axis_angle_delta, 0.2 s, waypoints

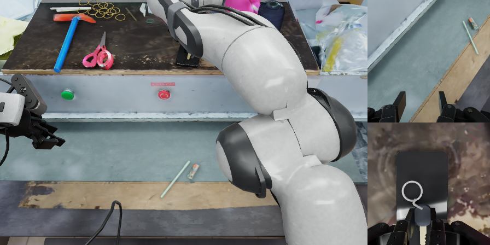R 734 -13 340, 13 -1 -99, -15 -99 -1, 24. L 429 357 291, 27 -36 -89, -79 -61 0, 49. Camera -2 7 933, 59 0 -80, 0 -100 0

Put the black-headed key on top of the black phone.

right position: -0.2 -0.3 -0.1; rotation: -0.88 0.17 -0.44 1.2; gripper: 0.0
left position: -0.1 0.0 0.1; rotation: -0.14 -0.76 -0.63 0.4; gripper: 4.9
